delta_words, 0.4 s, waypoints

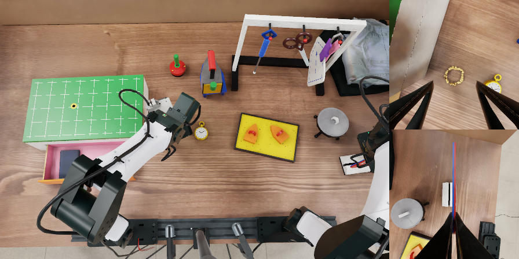R 487 734 167, 47 89 0, 13 -7 -99, 5. L -83 836 277, -13 94 33, 93 0 37, 75. Camera 903, 0 95 32, 100 0 0

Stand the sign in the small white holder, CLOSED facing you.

R left 11 down 24 away 6 ccw 1 tipleft 2 close 5 L right 0 open 1
